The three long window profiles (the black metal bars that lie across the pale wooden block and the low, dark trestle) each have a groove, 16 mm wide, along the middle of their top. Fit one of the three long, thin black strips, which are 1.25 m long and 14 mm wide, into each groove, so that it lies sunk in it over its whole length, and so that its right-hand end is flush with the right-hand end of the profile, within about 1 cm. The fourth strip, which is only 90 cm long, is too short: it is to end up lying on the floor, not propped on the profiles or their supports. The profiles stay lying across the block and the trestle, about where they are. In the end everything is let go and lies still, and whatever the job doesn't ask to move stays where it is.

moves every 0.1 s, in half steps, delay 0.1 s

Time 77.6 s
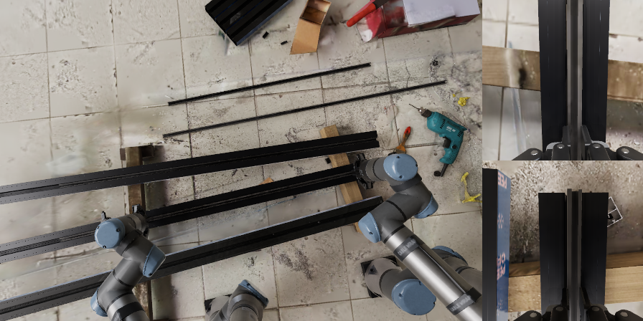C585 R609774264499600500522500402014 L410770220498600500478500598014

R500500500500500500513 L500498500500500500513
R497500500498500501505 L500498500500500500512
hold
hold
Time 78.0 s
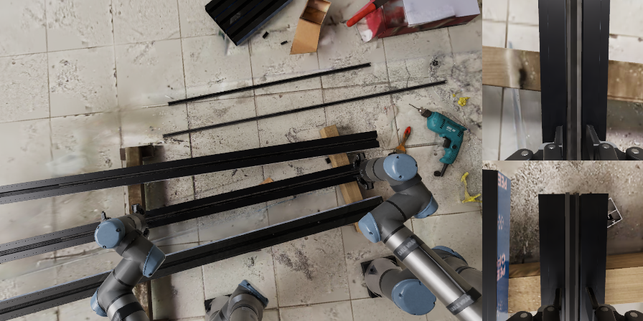C585 R609774264499600499522500402027 L410770220498600500478500598027

hold
hold
hold
hold
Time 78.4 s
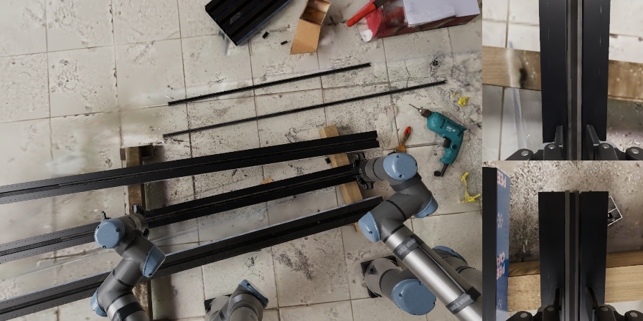C585 R608774264498600499522499402027 L410769220498600500478500598027

hold
R501488502 L500488500
R501476502 L500478500
R501476502 L500478500
R500468500 L500470500
R500462500 L500466500
R500458500 L500460500
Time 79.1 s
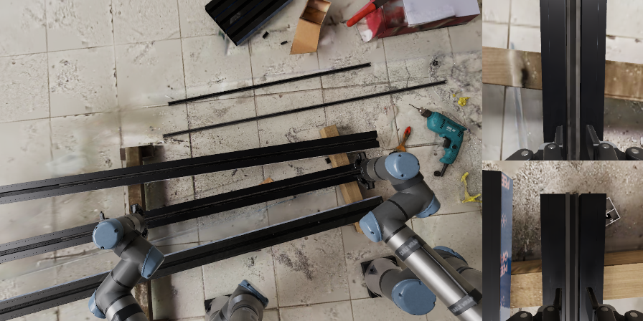C585 R609771264498600499522499402027 L410767220498600500478500598027

R500452500 L500456500
R500450500 L500452500
R500454500 L500456500
R500452500 L500454500
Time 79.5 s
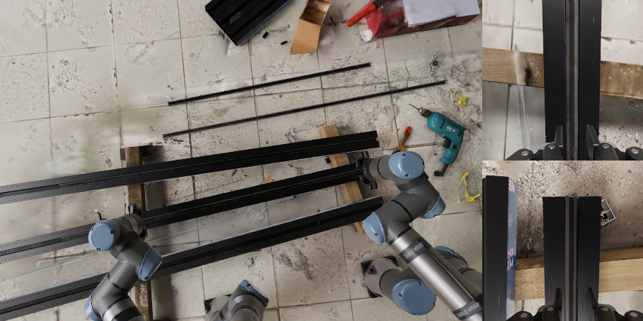C585 R609765264498600499522499402027 L410761220498600500478500598027

R500452500 L500454500
R500450500 L500452500
R500450500 L500452500
R500450500 L500452500
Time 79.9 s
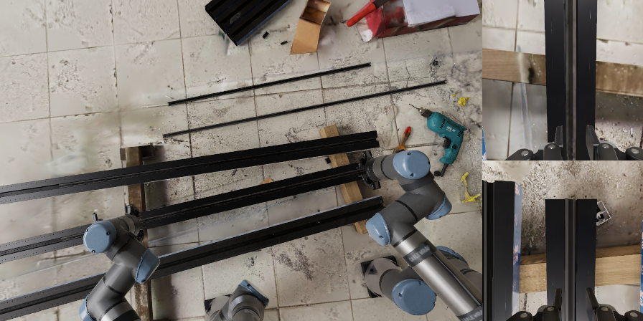C585 R609760264498600499522499402027 L410756220498600500478500598027

R500454500 L502456499
R500464500 L502466499
R500476500 L502478499
R500486500 L500488500
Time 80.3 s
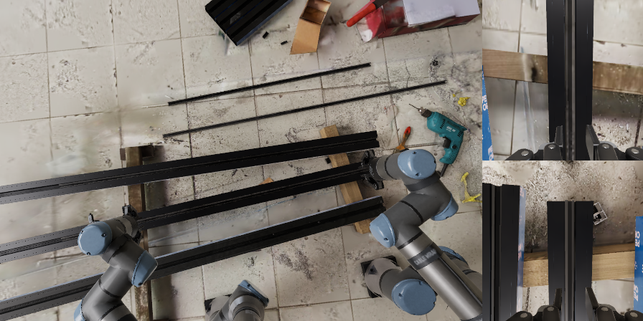C585 R609755264498600499522499402027 L410750220498600500478500598027

R500492500 L500494500
R500496500
hold
hold
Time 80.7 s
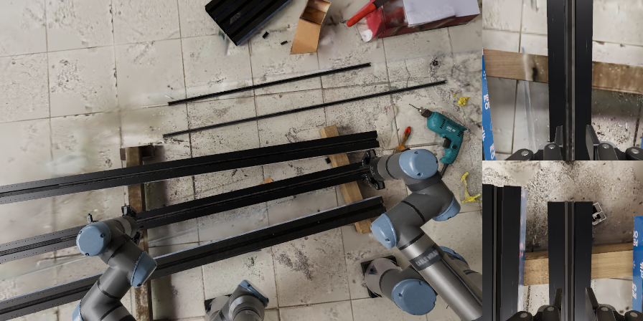C585 R609754264498600499522499402027 L410750220498600500478500598027

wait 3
R501500507
R505496532
R510492571
R521490618
R538494666502502499500
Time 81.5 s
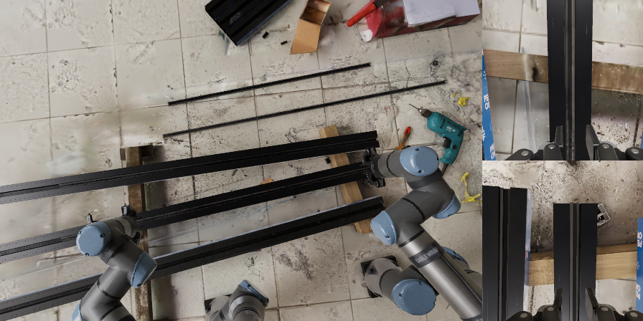C585 R609753269498600499522500402027 L410749220498600500478500598027

R561502708
R591514746
R581516698
R610532716
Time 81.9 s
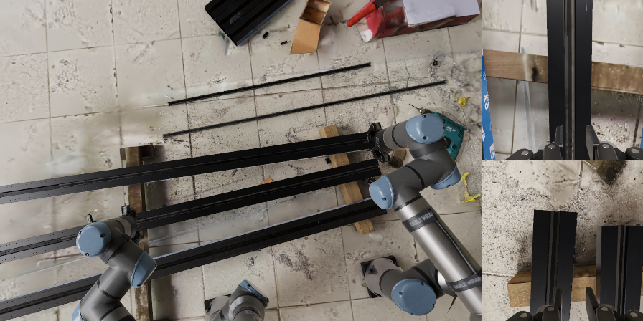C585 R615753291499600500521500402027 L410749220498600500478500598027

R646552729
R623548683
R662568701499502498500
R697590704
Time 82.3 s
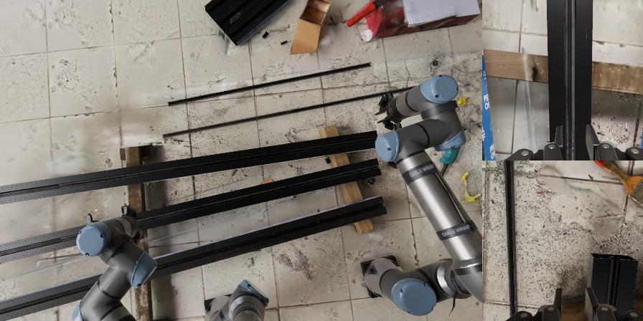C585 R630758319499600500521500402027 L410750220498600500478500598027

R666576660
R701596663
R653576614
R685594617
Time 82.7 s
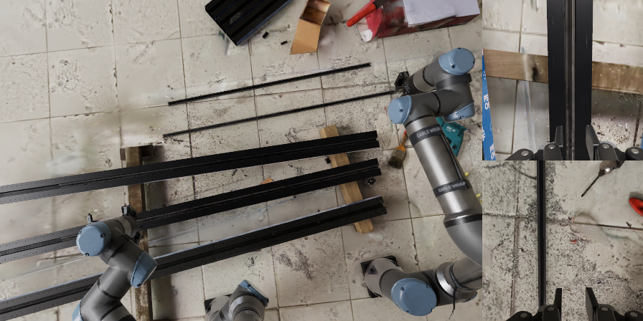C585 R649766338499600500520500402027 L410750220498600500478500598027

R711610611499502498500
R675592587
R690600578
R684600564
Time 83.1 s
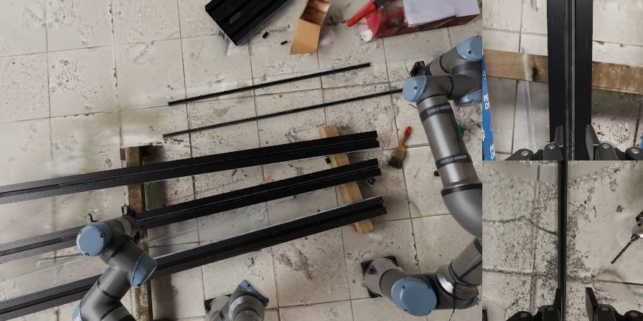C585 R674778352500600500519500402027 L410750220498600500478500598027

R673596550
R642580536
R598556522
R560536512
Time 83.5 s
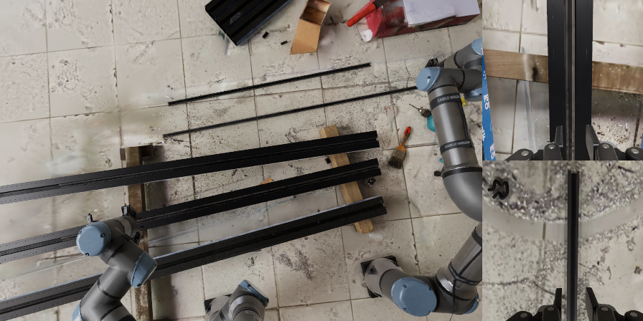C585 R691787358500600500519500402027 L410750220498600500478500598027

R532522505
R517512502
R509508498
R504506499
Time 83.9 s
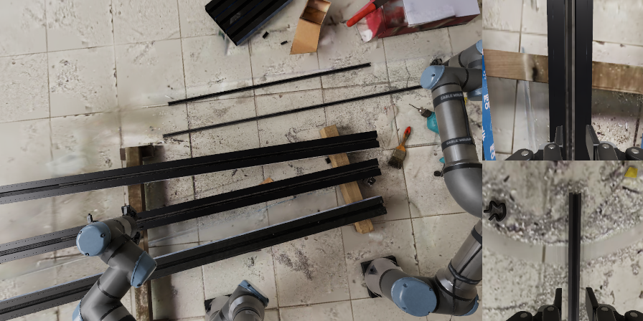C585 R696791359500600500519500402027 L410750220498600500478500598027

hold
hold
hold
hold
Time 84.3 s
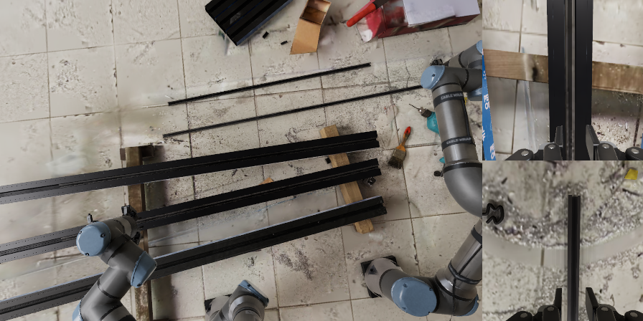C585 R697791359500600499519499402027 L410750220498600500478500598027

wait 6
L502500516
L507502561
L521508628
L546520708502502499500
L586540786
L580538742
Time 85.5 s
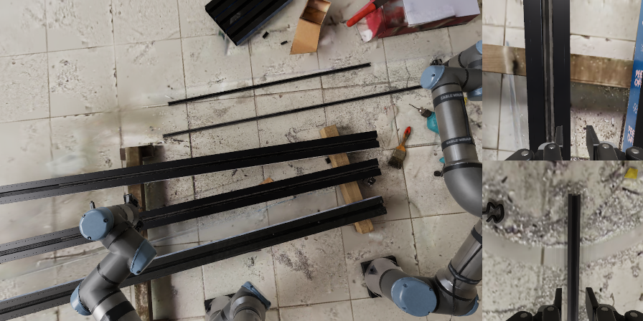C585 R697791359500600499519499402027 L413751237498600500479500598027

L630562787500504497500
L608552713
L667578756
L636564693
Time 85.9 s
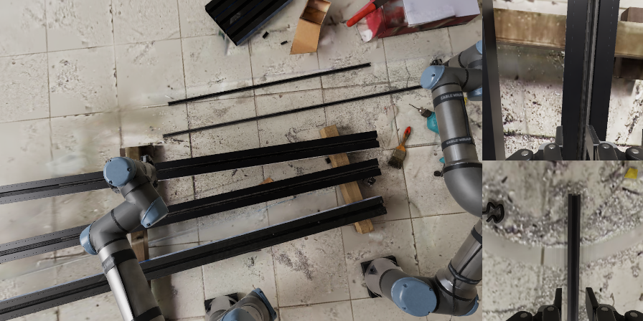C585 R697791359500600499519499402027 L424756265499600500480500598027

L704594732
L665576676
L732608702
L684586651
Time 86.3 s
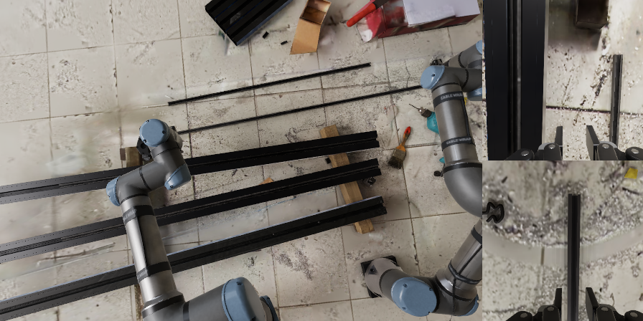C585 R697791359500600499519499402027 L444766290499600500480500598027

L739612663500502500500
L686586618
L722604618
L669578584
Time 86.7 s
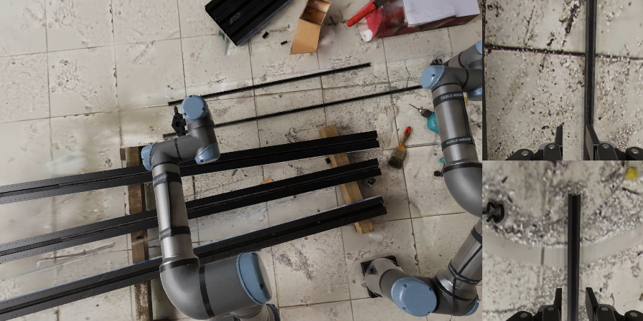C585 R697791359500600499519499402027 L471778311499600500481500598027

L680584575
L652572559
L613554541
L575536525
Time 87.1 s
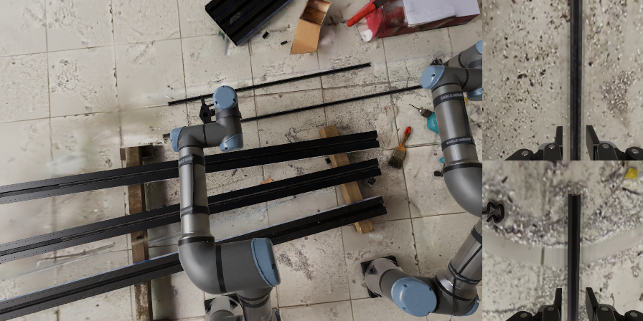C585 R697791359500600499519499402027 L489787319499600500481500598027

L541520514
L521510507
L511504504
L507502502
